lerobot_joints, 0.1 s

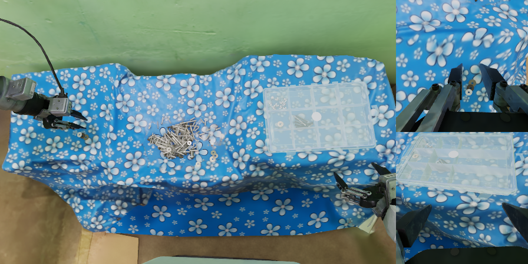R joints -123 69 70 135 29 -28 -29, 294 -329 105, 78 22 -59, 26 -97 -3, 101. L joints 104 28 -36 -83 -48 -15 59, 420 418 111, 1 -39 -92, -100 0 -1, 26. Camera 140 2 873, 31 9 -95, 2 -100 -9
{"right_j1.pos": -122.6, "right_j2.pos": 69.1, "right_j3.pos": 69.9, "right_j4.pos": 135.4, "right_j5.pos": 28.8, "right_j6.pos": -28.5, "right_j7.pos": -29.3, "right_grip.pos": 100, "left_j1.pos": 104.3, "left_j2.pos": 28.0, "left_j3.pos": -36.2, "left_j4.pos": -82.5, "left_j5.pos": -47.6, "left_j6.pos": -15.2, "left_j7.pos": 59.0, "left_grip.pos": 26}

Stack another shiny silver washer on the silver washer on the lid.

{"right_j1.pos": -122.6, "right_j2.pos": 69.1, "right_j3.pos": 69.9, "right_j4.pos": 135.4, "right_j5.pos": 28.8, "right_j6.pos": -28.5, "right_j7.pos": -29.3, "right_grip.pos": 100, "left_j1.pos": 110.0, "left_j2.pos": 28.1, "left_j3.pos": -37.7, "left_j4.pos": -76.4, "left_j5.pos": -46.9, "left_j6.pos": -21.1, "left_j7.pos": 59.5, "left_grip.pos": 26}
